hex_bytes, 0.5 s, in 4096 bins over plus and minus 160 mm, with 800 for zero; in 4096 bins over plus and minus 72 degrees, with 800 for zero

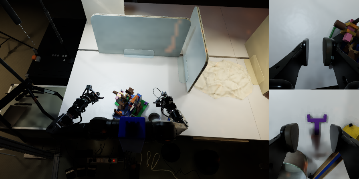R 240 1223 531, 0 97 26, 100 1 -3, 53. L -264 1040 530, 21 71 67, 98 -17 -13, 24. Camera 1278, 1 88 48, 100 -1 0

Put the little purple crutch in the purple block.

7DA83F9AA7FB7F880A5AE800800800800800800B70
